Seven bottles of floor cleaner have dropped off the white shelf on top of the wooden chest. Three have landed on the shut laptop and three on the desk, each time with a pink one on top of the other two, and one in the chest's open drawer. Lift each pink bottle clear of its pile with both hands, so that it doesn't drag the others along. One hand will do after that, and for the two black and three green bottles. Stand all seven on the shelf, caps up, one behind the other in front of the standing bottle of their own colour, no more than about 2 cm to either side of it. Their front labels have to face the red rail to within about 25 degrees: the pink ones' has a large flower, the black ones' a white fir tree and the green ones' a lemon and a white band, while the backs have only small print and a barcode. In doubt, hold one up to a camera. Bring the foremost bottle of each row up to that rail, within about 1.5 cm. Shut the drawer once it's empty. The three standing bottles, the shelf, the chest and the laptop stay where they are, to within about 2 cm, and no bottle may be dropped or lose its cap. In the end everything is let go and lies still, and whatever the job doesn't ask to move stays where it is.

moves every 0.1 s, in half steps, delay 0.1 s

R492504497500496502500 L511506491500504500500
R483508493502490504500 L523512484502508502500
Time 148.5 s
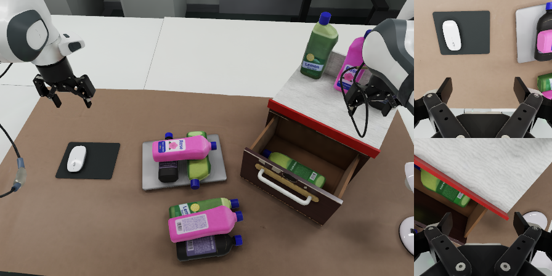C553 R607652380501600497600499496088e599594263 L399654392502600494600498495088e395595277

R467514485505482506500 L543524468504518504500
R450520480507474509500 L560534454506526503500
R452516478507478509500 L550528455507524505500
R439518469509472513500 L549530445509526505500
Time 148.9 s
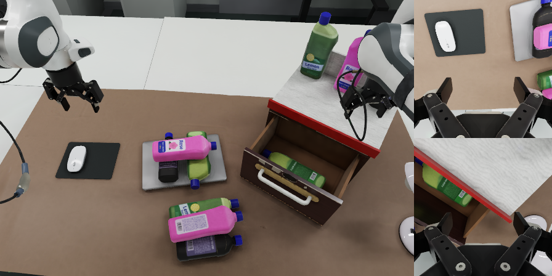C553 R603654380500600497600500506088e598593262 L407659389501600494599498487088e396594274

R428520464511468515500 L549530443511530507500
R435518466511472515500 L538526450511526507500
R428520462514468517500 L543530446511528507500
R420524459514464519500 L547532444511532509500
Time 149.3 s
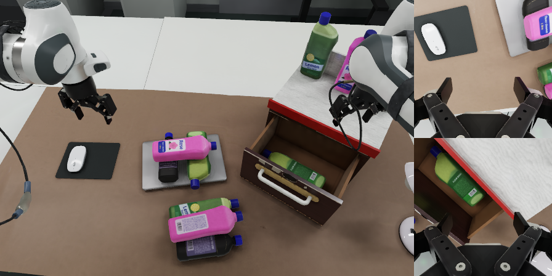C553 R594658377495600499598505521088e597592257 L416663383500600496597499475088e396593268

R432520464514470517500 L536528453509528507500
R428522460514470517500 L542530450509528507500
R420522459514468519500 L544530450509530507500
R428518462514470517500 L536526457509526507500
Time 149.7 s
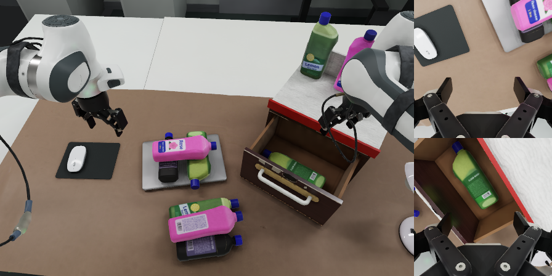C553 R584661373487599502592511537088e596591252 L424668377498600497593501463088e397593263

R424520461514470517500 L540526452511528507500
R420520457516468519500 L544526450511530507500
R428518460514472517500 L538522454511526505500
R424518457516470517500 L540522452509528505500
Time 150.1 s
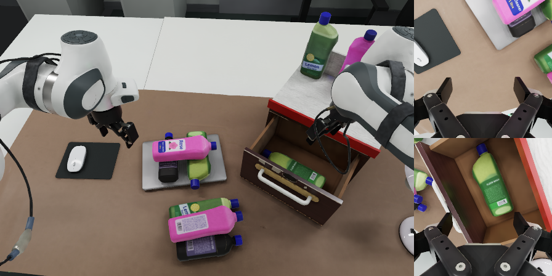C553 R573665369479598504584516552088e596591247 L432672372496600499587503451088e397593259

R420520455516468519500 L544522450509528505500
R426516457516472519500 L538520454509526505500
R424518455516472519500 L542520452509526505500
R419518451516470519500 L544520450509528505500
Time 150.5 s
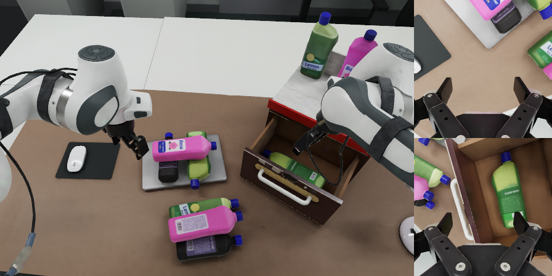C553 R562669364471596505574519565088e596591243 L440676366495600501581504442088e397593255

R426516455516472519500 L540518454508526503500
R423516451516472519500 L542518452510526503500
R421516449518470518500 L544518452510528503500
R425514453516472519500 L542516452508526501500
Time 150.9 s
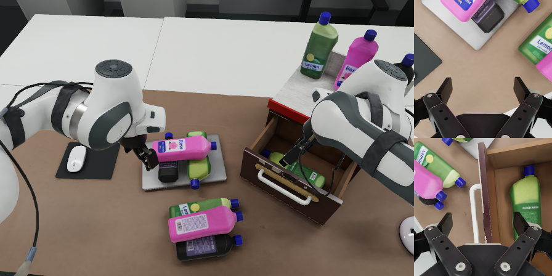C553 R551673359463593505561520576088e596591239 L448679359494600503574506433088e397593253

R423516449518472518500 L544516450508526501500
R421516447518472520500 L546516450508526501500
R427516450518474518500 L544514452506524499500
R427516446518472518500 L545514448506524499500
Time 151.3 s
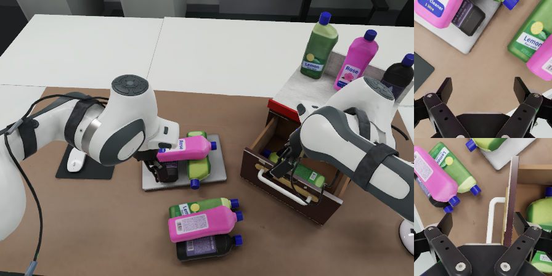C553 R539676353455589504547520586088e597591237 L456682353493600504565508425088e397593250

R425516445518472518500 L547514448506526497500
R431514448518474516500 L546512450506524497500
R429516446518472516500 L549514445506524495500
R427518444518472518500 L551514443506524495500
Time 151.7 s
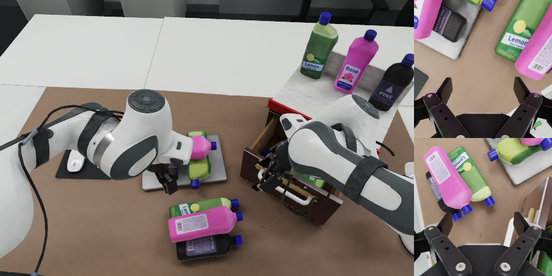C553 R528680346449586502532517593088e598591236 L464685347493600506557509418088e397593249

R433514450518474518500 L547514446504524496500
R435518448520472516500 L549514443504524496500
R433520448520470518500 L553516441503526494500
R440518453518474516500 L547514448503522494500
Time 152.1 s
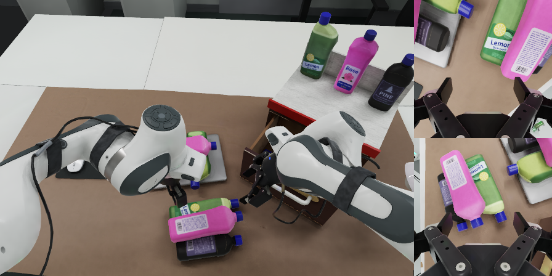C553 R518684339442581499515512598088e599591236 L472687340494600507547509412088e397593248

R440524453520472516500 L551520443503526494500
R436532454520470516500 L555524441501528492500
R447528465517476512500 L546520450501524492500
R451538470517474512500 L548530449501526492500
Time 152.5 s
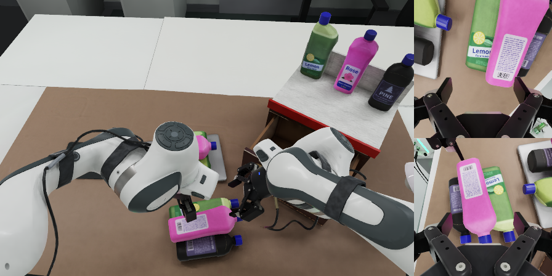C553 R509688332437577496498504600088e599591237 L480691332496600508537509407088e397593248

R453540474519472512500 L548536451501528492500
R462536481517476512500 L540534458501524492500
R471538489513482509500 L531542469499520494500
R480538496511488507500 L522546482499516494500
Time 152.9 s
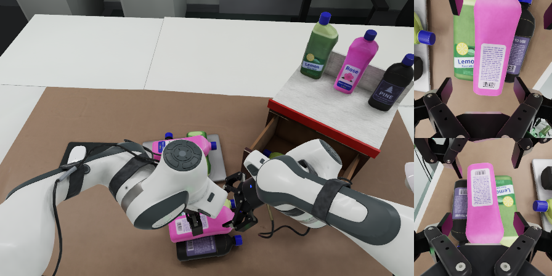C553 R504693328434575492484497599088e597591240 L485695326499600509527509404088e397593248

R486534501509492507500 L517548488499514494500
R488530501509494505500 L515544491499512494500
R492520503507496505500 L513532489499510494500
R492518503504500504500 L509524491500506496500
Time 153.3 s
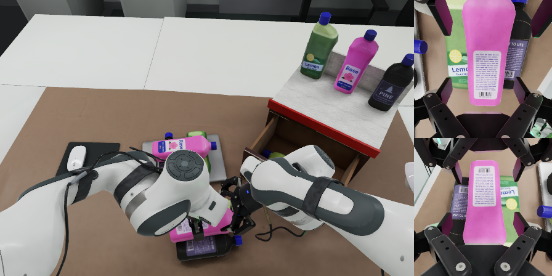C553 R502698328434574491479493598088e595591244 L487701326501600509522509403088e398593250

R492516505 L507520491500504496500
R494516505 L507518493
R494518505 L507520493
R494520505 L508522495
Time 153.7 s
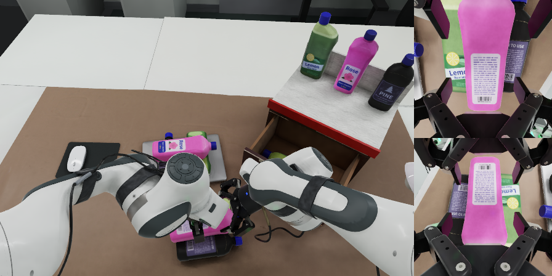C553 R502701328434574491479493597088e594591245 L487703326501600509522508403088e399593251

R494520505 L506522495
R494514503 L506516495
R494508503 L506510495
R494502503 L506506495
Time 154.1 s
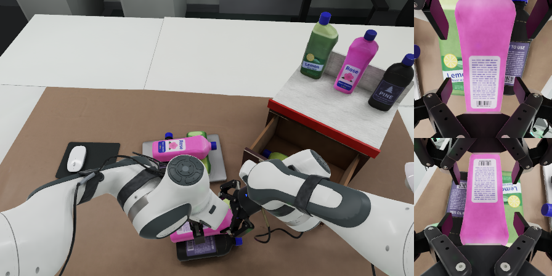C553 R502703328434574490479493597088e593591247 L487706326501600508522508403088e400593252

R494500503 L504504496
R494498503 L504502496
L504502496
L502502496
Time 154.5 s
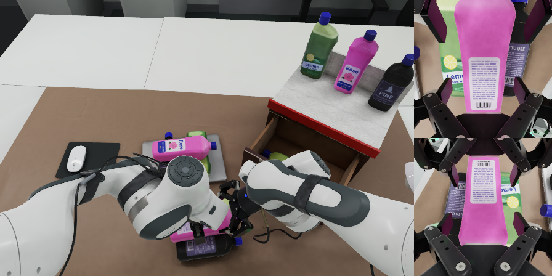C553 R501703328433573492480492598088e593591247 L488706326502600509521508403088e400593252

hold
hold
hold
L498496500
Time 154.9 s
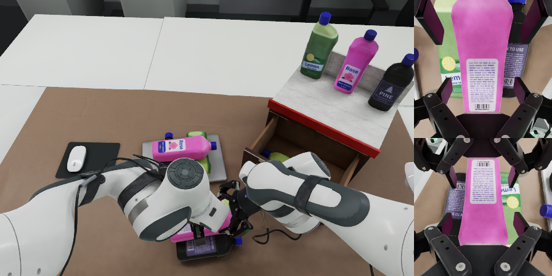C553 R502703328432573492480492598088e593591247 L488706325503600509520508402088e400593252

L498496500
L498496500
L498496500
L498496500
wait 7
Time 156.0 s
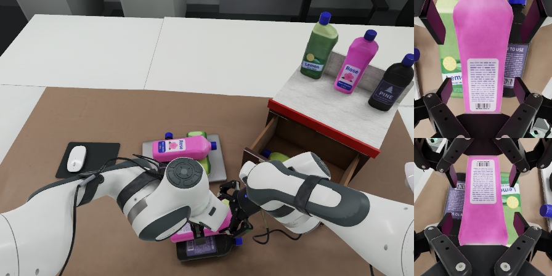C553 R502703328432573492480492598088e593591247 L488706325503600509520508402088e400593252

hold
R497512506 L500516500
R491526513 L502530504
R491540515 L505540506
R491552515 L509550507
R491558515 L511556509
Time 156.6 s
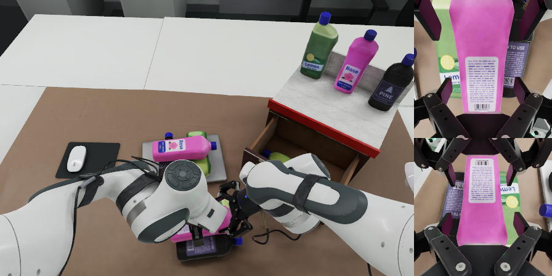C553 R501706329432573493480491598088e592591249 L487709325503600509521508402088e400593253

R489560513 L513560511
R489552513 L513556513
R489546513 L511552513
R489532513 L509540513
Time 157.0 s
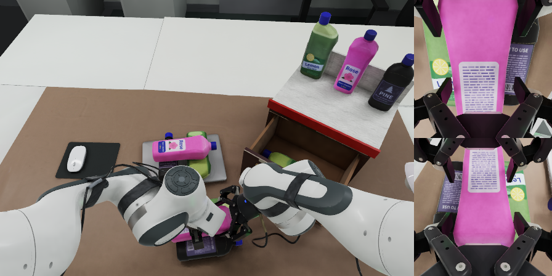C553 R502714329432573493480492598088e589592253 L487715325504600508520507402088e402593256

R491520511 L509530513
R491510511500498502464 L509520515504500502463
R491504509500498502464 L509514515504500502463
R493498507500500502464 L507506515504500502464
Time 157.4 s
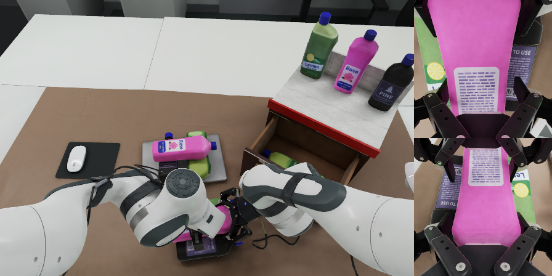C553 R502716329432573492480491598077e588592255 L487717325504600508520507402072e403593257

R496494504498500500475 L507504507502498504479
R498488500498500500475 L507496505502498504481
R502480496498500500475 L507488505502498504481
R503472494 L505480506502498504481
R505462493 L504472504
R503448494 L502456504
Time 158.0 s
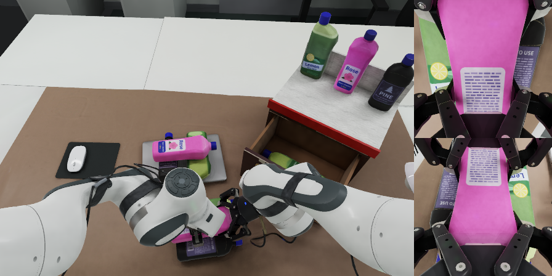C553 R502715329432573493480491598076e589592254 L487717326504600508520507402070e402593257

R502434496 L500442502
R500416496 L502424502
R500404496 L502414500
R500402498 L506412501
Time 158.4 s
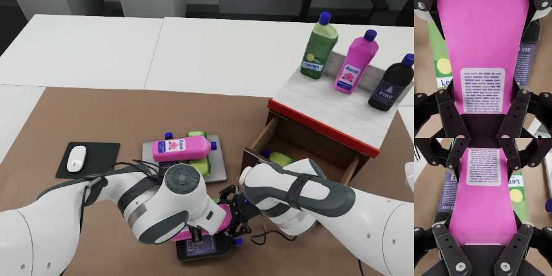C553 R502708329432573493480490597076e591592250 L487710326503600509520508402070e400593253

R500406500 L510414503
R500418502 L512426505
R500428504 L515436507
R501448506 L515456507
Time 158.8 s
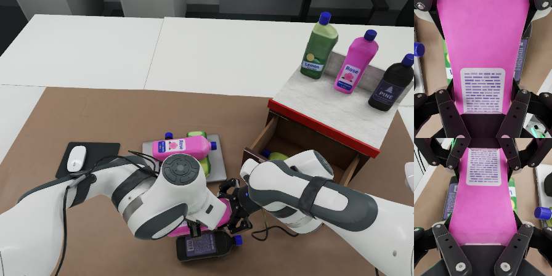C553 R502698329432573494480489597076e595591244 L486700325502600510520509402070e397593249

R501462506 L515470507
R500472504 L515480507
R500476504 L514484505
R500476504 L514484505
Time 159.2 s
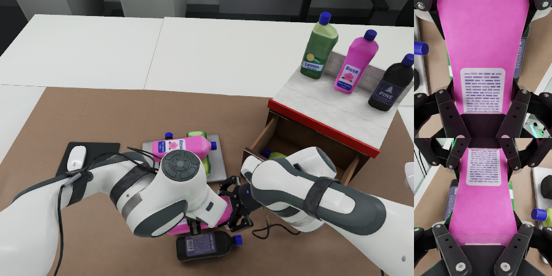C553 R502696329432573494480490597076e596591243 L487698326502600509520509402070e397593248

R500478504 L513486507
R498482502 L512490505
R496490498 L510498503
R496496496 L508504501
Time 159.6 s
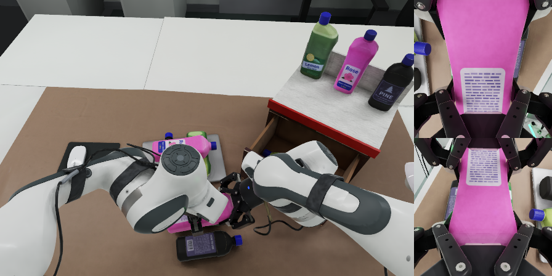C553 R502693330432573492479491597076e596591242 L487695326503600509521508402070e397593248

R494500497 L508508499
R494500497 L506508501
R494500499 L506506501
R494500499 L506504501
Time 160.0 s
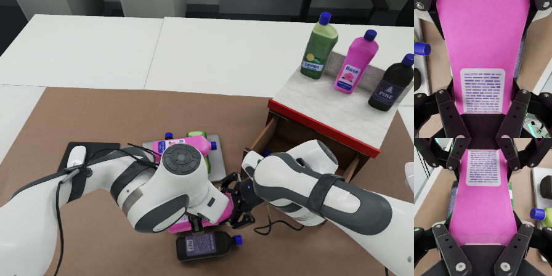C553 R503693329433573492480492598076e596591242 L487696326502600509520508402070e397593248

R494500501 L506504501
R492498501 L506502503
R492498501 L506502503
R492498501 L506500503
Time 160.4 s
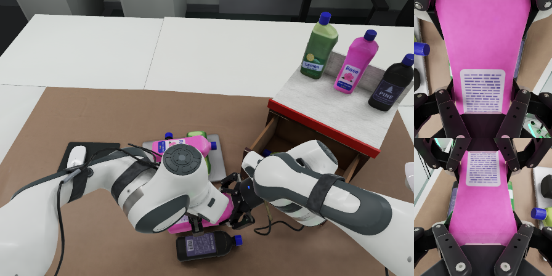C553 R502694329433573492480493598076e596591242 L487696326502600508520508402070e397593249

R492498501 L506500503
R494498501 L506500503
R494498501 L506500503
R494498501 L506500503
R494498501 L506500503
R494498501502498502514 L506500503
R494496501502498502512 L506498503
R492498503502498502512 L506498503
R494502505504498502508 L504500504
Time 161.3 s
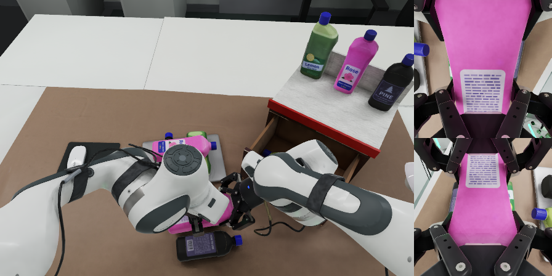C553 R501692329432573491480494598088e596591242 L489697325502600508519508402070e397593249

R510506501 L497496508
R520502500 L493492509
R526490498 L491490507
R532480495 L489490507
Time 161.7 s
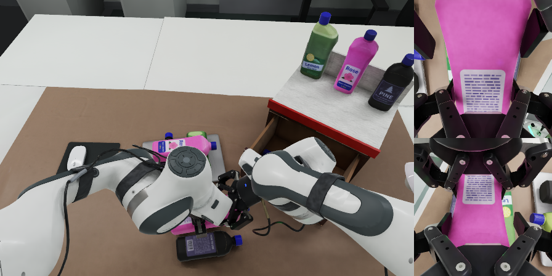C553 R500690329431572491480493598088e597591241 L490697326503600508520508402070e398593250

R544460494 L491492513
R556448493506498495500 L494492521
R568438502500504500500 L495494529496500498490
R575436507495508507500 L495496535492502499490
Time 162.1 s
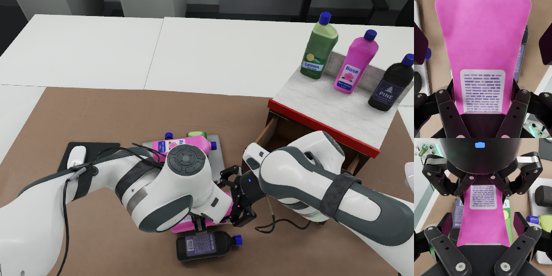C553 R502679328430571491482494598088e600591235 L489696328503600509521509403070e398593251

R569456510493508507500 L497502530490504499490
R570476520491510509500 L484516544482508496490
R567490528489514509500 L471530553475510492490
R555504527491512507500 L472530547473510492490
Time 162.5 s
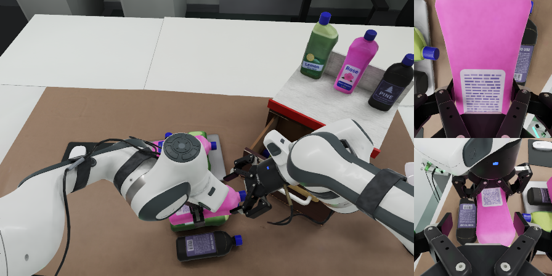C553 R510669330425566492489499599088e604592230 L487697334505600506520505402070e399593254

R549508532489512509500 L466532551470508485490
R545508534489514511500 L468530551468508479490
R541508536489514513500 L470526549468508477490
R545508548487516515500 L477516556465508471490
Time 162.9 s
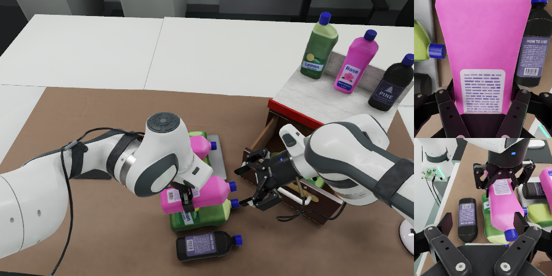C553 R515667334422562493496506600088e605592230 L480702344512599494518492402070e401593262

R547510556484520518500 L487506559463508463490
R548512568482522518500 L511488559464508457490
R549516578482524518500 L527474558464508453490
R546516582482524518500 L551454552467508451490
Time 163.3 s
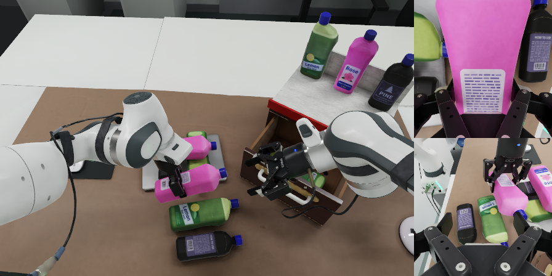C553 R522663341416554497506515599088e605592232 L477702354528593478513474404070e402594272

R544514584482524518500 L568440546469508447490
R534520563487518511500 L561452529478506460490
R532518561489516511500 L564446524480506460490
R530516562487518511500 L570440518480506458490
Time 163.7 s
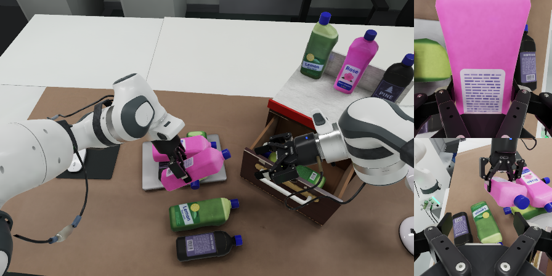C553 R526661350412547501515525596088e604591237 L484695361545584468506462408070e405597280

R527516556489516511500 L566440514480506460490
R529516560489518511500 L566436520482506459490
R530516562489520511500 L570432524482506457490
R528516562489518511500 L572432524484506455490
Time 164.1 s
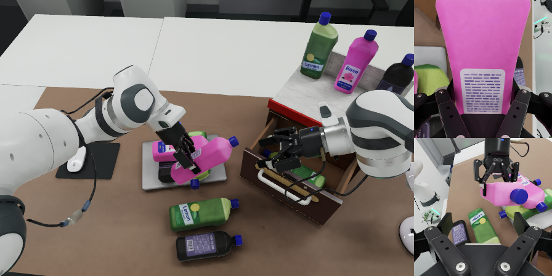C553 R528658356409541506521532592088e603591240 L492687363557573462499455411070e406599286

R526516562489520511500 L575428525484508453490
R524514564489520511500 L577426527484508453490
R522516562491520509500 L575428525486508455490
R516516563491522509500 L577424527486508453490
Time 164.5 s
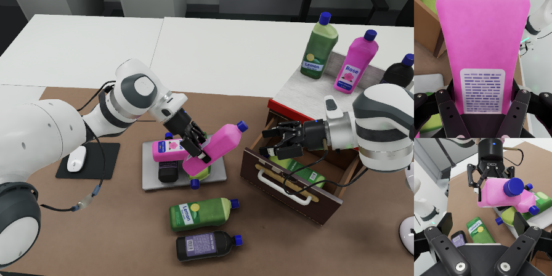C553 R530654363407536511526540588088e603591243 L501678367567560457489450414070e408601292

R514518563491522509500 L575424527486506451490
R512522561491522507500 L569428526486506453490
R503528560492522505500 L559434527488506455490
R495530557494520503500 L550442524488506457490
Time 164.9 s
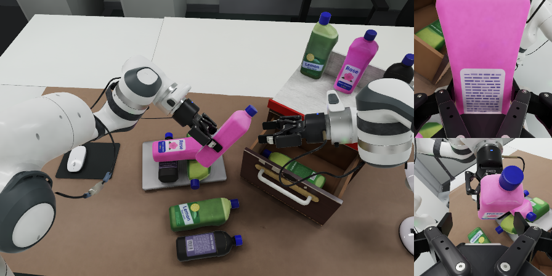C553 R529650368406530516530547583088e602591245 L510670371575546453479448417070e410605298

R491534553496518500500 L542448522490506461490
R488536547498514498500 L536452519491506465490
R496540541500512496500 L525460514493504470490
R497542536499510494500 L521462510493504472490
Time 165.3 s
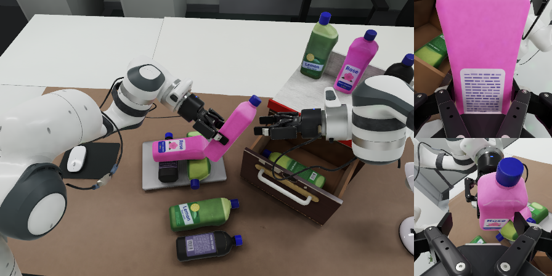C553 R526649372406528519532551580088e601591247 L514667373578537450472448419070e411608303

R497542534501510494500 L517464509496502474490
R493540535501510494500 L517464509494502474490
R491540535503508494500 L517464509494502474490
R491542535503508494500 L517464509494502474490
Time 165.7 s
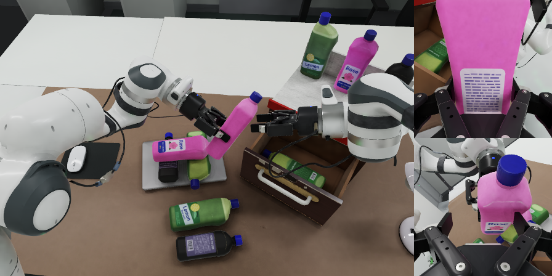C553 R524648373406528520532551580088e600591248 L515665374579534449470449419070e411610305

R497544534503508494500 L515468509496502474490
R503546532501508494500 L512470505496502476490
R505546530501508494500 L512472503496502478490
R507546528503508494500 L514470499494502480490
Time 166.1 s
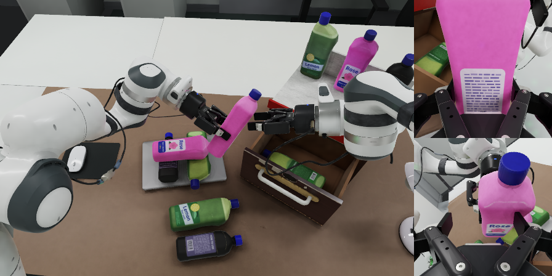C553 R523648374406528520532551579088e600591249 L515665376580531449469449420070e412611306

R506544526503508494500 L514470499494502480490
R506544526503508494500 L510476499497502484490
R506540520504506496500 L506486503497500490490
R505530514504504496500 L500494504
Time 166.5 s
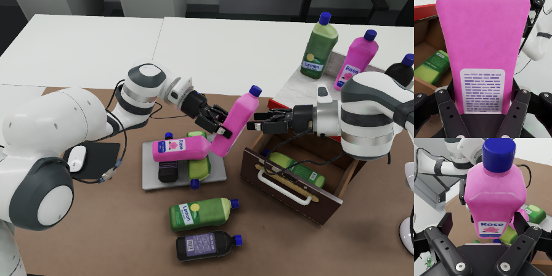C553 R523651377407530522535551578088e599591250 L517662375582524448464450421070e411611307

R507518505 L498496504
R506504501 L498498500
R504494498
R504492496
